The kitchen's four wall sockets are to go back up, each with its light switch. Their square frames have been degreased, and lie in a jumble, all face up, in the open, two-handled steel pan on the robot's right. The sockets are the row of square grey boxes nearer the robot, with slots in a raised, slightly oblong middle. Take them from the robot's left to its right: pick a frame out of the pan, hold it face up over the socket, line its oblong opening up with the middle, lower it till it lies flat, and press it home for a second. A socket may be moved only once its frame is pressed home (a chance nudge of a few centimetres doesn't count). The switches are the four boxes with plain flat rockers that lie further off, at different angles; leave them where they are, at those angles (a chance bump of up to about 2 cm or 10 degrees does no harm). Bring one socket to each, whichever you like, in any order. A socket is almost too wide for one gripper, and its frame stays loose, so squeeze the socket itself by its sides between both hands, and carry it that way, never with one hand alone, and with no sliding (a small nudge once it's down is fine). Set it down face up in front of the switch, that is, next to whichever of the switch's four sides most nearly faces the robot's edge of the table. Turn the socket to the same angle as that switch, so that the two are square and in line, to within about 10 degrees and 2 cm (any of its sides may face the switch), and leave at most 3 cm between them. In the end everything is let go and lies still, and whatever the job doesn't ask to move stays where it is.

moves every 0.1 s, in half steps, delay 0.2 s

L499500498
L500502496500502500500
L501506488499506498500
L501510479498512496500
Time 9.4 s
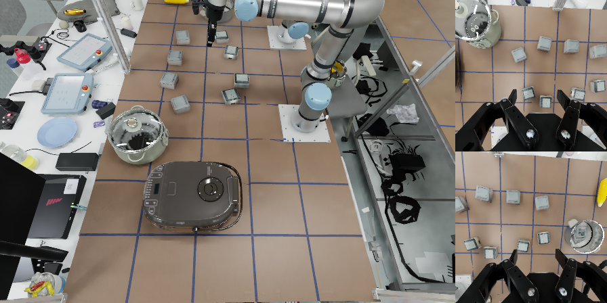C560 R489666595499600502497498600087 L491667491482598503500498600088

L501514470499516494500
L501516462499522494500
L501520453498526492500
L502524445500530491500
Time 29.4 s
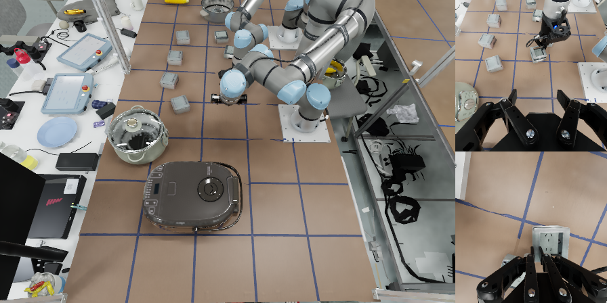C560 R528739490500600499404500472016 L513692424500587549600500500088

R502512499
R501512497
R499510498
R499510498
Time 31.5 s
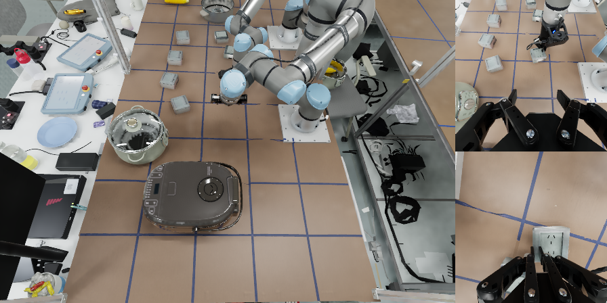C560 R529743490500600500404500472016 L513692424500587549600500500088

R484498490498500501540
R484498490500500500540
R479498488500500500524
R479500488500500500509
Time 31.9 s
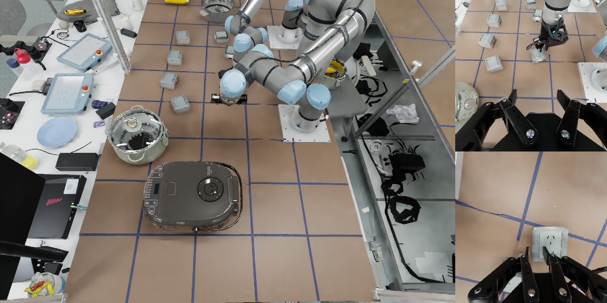C560 R528743489500600500404500472044 L513692424500587549600500500088

R479500488500500500506
R479500488
R479500490
R479500490
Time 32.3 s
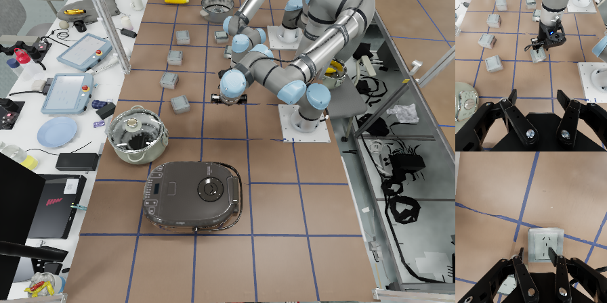C560 R526743488500600500404500472061 L513692424500587549600500500088

R482500491
R483500493
R486500494
R486502494
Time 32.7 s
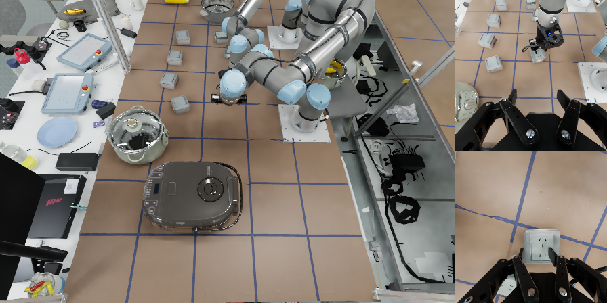C560 R524743487500600500404500472061 L513692424500587549600500500088

R488502495
R488502495
R489502496
R489500496
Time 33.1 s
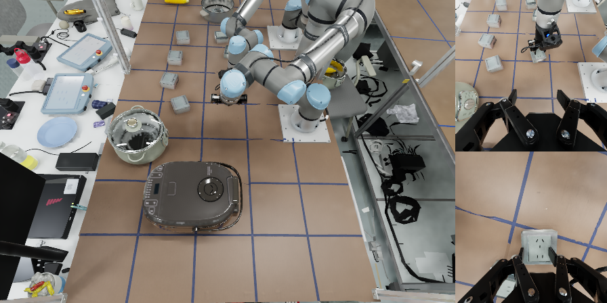C560 R523743486500600500404500472061 L513692424500587549600500500088

R489500496
R491500495
R492500497
R492502497
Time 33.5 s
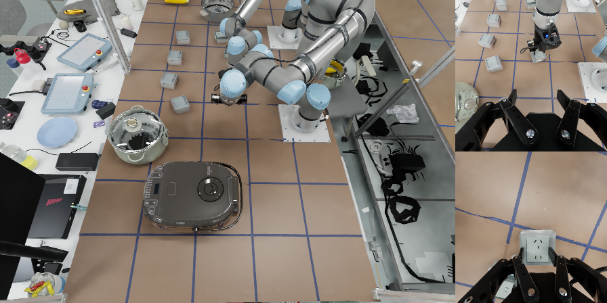C560 R522744485500600500404500472061 L513692424500587549600500500088

R495502498
R495502498
R496502500
R496504500
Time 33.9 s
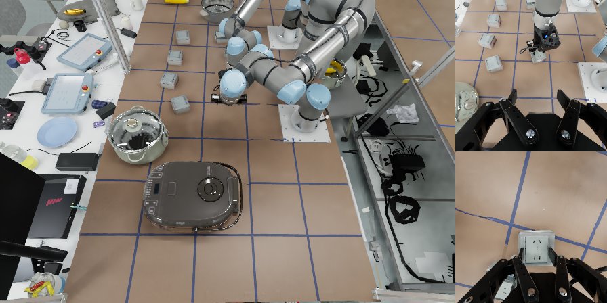C560 R521744485500600500404500472061 L513692424500587549600500500088

R496504500
R497506499
R497506499
R498504501
R498504501
R498504501
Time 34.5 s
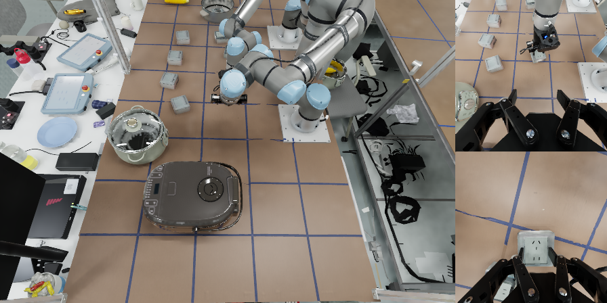C560 R521745485500600500404500472061 L513692424500587549600500500088

R498504501
R498504501
R498504501
R498504501
R499504503
R499504503
R499504503
R499504503
R499504503
R499504503
R499504503
R499504503
R499504503
R499504503
R498476514
R498448528
R497426548500512500500
R494408565500522500500
R493406581500530500500
R492410593500536500500
